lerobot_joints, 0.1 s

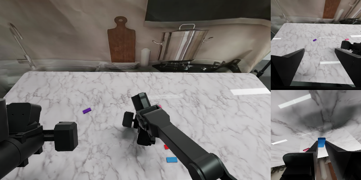R joints 23 123 93 -33 9 -149, 485 -48 50, 48 4 -88, 15 98 12, 17. L joints -1 70 74 -45 -1 -1, 352 222 273, 75 1 -66, 2 -100 1, 85. Camera 165 -6 621, 68 -1 -73, -1 -100 0
{"right_j1.pos": 22.7, "right_j2.pos": 122.6, "right_j3.pos": 93.0, "right_j4.pos": -33.1, "right_j5.pos": 8.7, "right_j6.pos": -149.0, "right_grip.pos": 20, "left_j1.pos": -0.5, "left_j2.pos": 70.3, "left_j3.pos": 73.9, "left_j4.pos": -44.9, "left_j5.pos": -0.8, "left_j6.pos": -1.2, "left_grip.pos": 99}

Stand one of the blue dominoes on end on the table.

{"right_j1.pos": 23.7, "right_j2.pos": 120.8, "right_j3.pos": 92.3, "right_j4.pos": -31.8, "right_j5.pos": 9.5, "right_j6.pos": -138.7, "right_grip.pos": 16, "left_j1.pos": -0.5, "left_j2.pos": 70.3, "left_j3.pos": 73.9, "left_j4.pos": -44.9, "left_j5.pos": -0.8, "left_j6.pos": -1.2, "left_grip.pos": 99}
